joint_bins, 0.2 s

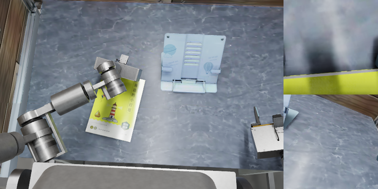R joints 58 -85 72 119 -48 -25 -153, 309 -407 155, 93 1 -36, 14 -94 31, 82. L joints -115 -109 150 -64 5 77 -48, 484 78 18, 38 -10 -92, -26 -97 0, 82. Camera 62 -11 957, 33 2 -94, 5 -100 0

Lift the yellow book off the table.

128 128 128 128 128 128 128 255 130 127 128 124 126 136 127 255
